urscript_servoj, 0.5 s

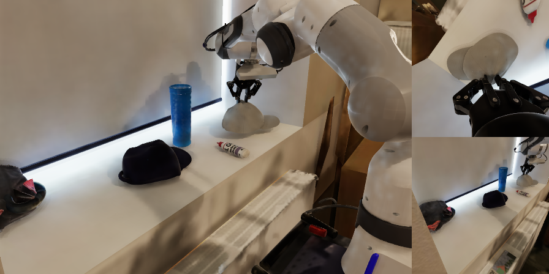R joints -24 63 -29 -55 29 126 -10, 652 -541 127, 18 -17 -97, 66 75 -1, 27. Camera -60 630 497, 57 -74 -35, -80 -60 0
servoj([-0.4222, 1.1030, -0.5107, -0.9517, 0.5067, 2.1970, -0.1678])
rq_move(176)

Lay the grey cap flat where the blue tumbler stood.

servoj([-0.4351, 1.1645, -0.5092, -0.8819, 0.5216, 2.1781, -0.1563])
rq_move(255)
